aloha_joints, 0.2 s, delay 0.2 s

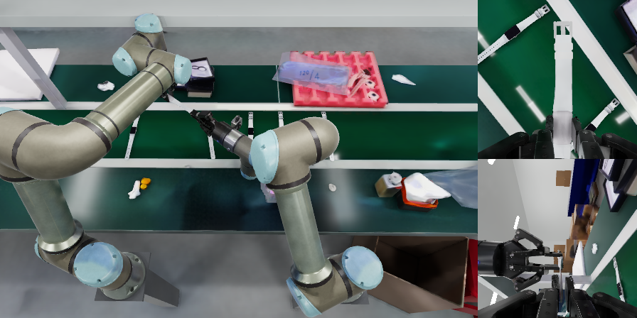R joints 113 -45 109 -245 -61 -89, 541 146 228, 61 79 0, 0 0 -100, 10. L joints 67 -70 81 -100 -90 105, 626 254 235, 0 0 -100, 79 -61 0, 23. Camera -161 -36 1083, 51 1 -86, 1 -100 -1
[1.169, -1.228, 1.411, -1.750, -1.576, 1.840, 0.26, 1.975, -0.792, 1.908, -4.271, -1.069, -1.556, 0.11]

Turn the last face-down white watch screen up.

[1.168, -1.228, 1.412, -1.751, -1.576, 1.840, 0.07, 1.974, -0.791, 1.908, -4.271, -1.069, -1.556, 0.00]
